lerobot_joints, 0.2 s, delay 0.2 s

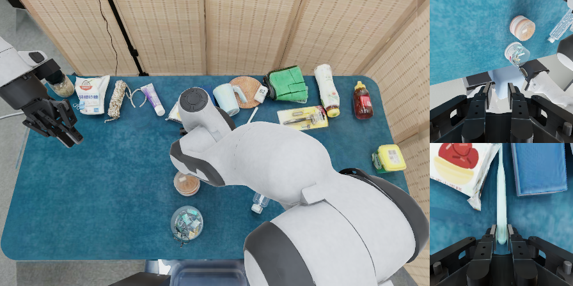R joints 21 42 9 -104 -18 152 -12, 585 91 24, 14 3 -99, 17 -98 -1, 14. L joints 21 9 3 -105 -16 77 -24, 425 361 317, -44 -48 -76, 19 -88 44, 24. Camera 236 2 844, 37 3 -93, 10 -100 0
{"right_j1.pos": 21.5, "right_j2.pos": 41.6, "right_j3.pos": 9.4, "right_j4.pos": -103.9, "right_j5.pos": -18.1, "right_j6.pos": 151.8, "right_j7.pos": -11.6, "right_grip.pos": 16, "left_j1.pos": 21.2, "left_j2.pos": 9.3, "left_j3.pos": 3.3, "left_j4.pos": -105.3, "left_j5.pos": -15.9, "left_j6.pos": 76.6, "left_j7.pos": -23.5, "left_grip.pos": 28}

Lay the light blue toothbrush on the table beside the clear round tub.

{"right_j1.pos": 22.3, "right_j2.pos": 36.5, "right_j3.pos": 8.7, "right_j4.pos": -113.2, "right_j5.pos": -19.2, "right_j6.pos": 156.1, "right_j7.pos": -8.9, "right_grip.pos": 0, "left_j1.pos": 21.2, "left_j2.pos": 9.3, "left_j3.pos": 3.3, "left_j4.pos": -105.3, "left_j5.pos": -15.9, "left_j6.pos": 76.6, "left_j7.pos": -23.5, "left_grip.pos": 28}
